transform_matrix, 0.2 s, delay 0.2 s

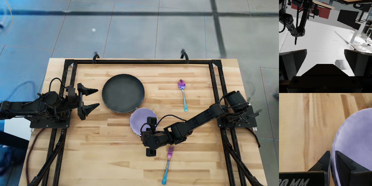R -106 8 60, 19 67 -71, 98 -6 20, 7. L 40 226 217, 23 -97 5, 94 21 -26, 80. Camera -295 26 1030, 40 0 -91, 0 -100 0
right matrix: -0.088 0.978 0.188 -0.106 0.736 -0.063 0.674 0.008 0.671 0.198 -0.714 0.060; gripper: 0.007
left matrix: -0.238 0.943 0.233 0.040 -0.107 0.213 -0.971 0.226 -0.965 -0.256 0.051 0.217; gripper: 0.080

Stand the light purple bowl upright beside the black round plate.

right matrix: -0.064 0.976 0.207 -0.105 0.740 -0.093 0.667 0.008 0.670 0.195 -0.716 0.057; gripper: 0.030
